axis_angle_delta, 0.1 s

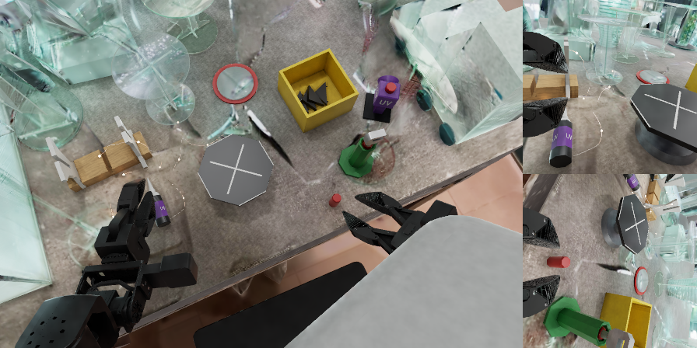R 267 -176 69, 74 36 -56, 44 -90 1, 35. L 445 180 94, 79 -37 -50, -53 2 -85, 31. Camera 171 56 836, 28 -12 -95, -38 -92 0

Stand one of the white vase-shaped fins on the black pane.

right position: 0.0 0.0 0.0; rotation: 0.76 0.53 -0.38 0.2; gripper: 3.6
left position: 1.1 -0.2 0.4; rotation: -0.82 -0.06 0.56 17.7; gripper: 3.0
